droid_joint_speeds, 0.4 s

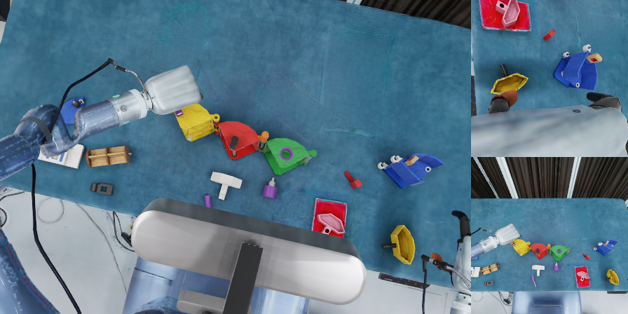R joints -5 -59 15 -101 -89 78 -5, 315 -429 208, 45 28 -85, 89 -4 46, 90, tips 0 80 133, -8 158 136, -13 79 74, -29 85 66, -47 88 59. L joints -59 -62 -3 -78 105 39 -8, 478 181 183, 1 0 -100, 57 -82 1, 5, tips -4 105 104, 14 115 130, 23 76 91, 36 81 76, 55 87 71. Camera 216 -5 1103, 18 4 -98, 23 -97 0

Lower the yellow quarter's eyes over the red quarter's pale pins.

[0.00, 0.00, 0.00, 0.00, 0.00, 0.00, 0.00, 0.05, 0.000, 0.000, 0.000, 0.000, 0.000, 0.000, 0.000, 0.000, 0.000, 0.000, 0.000, 0.000, 0.000, 0.000, 0.000, 0.01, -0.03, 0.00, 0.03, 0.00, 0.01, 0.02, 1.00, 0.000, 0.000, 0.000, 0.000, 0.000, 0.000, 0.000, 0.000, 0.000, 0.000, 0.000, 0.000, 0.000, 0.000, 0.000]
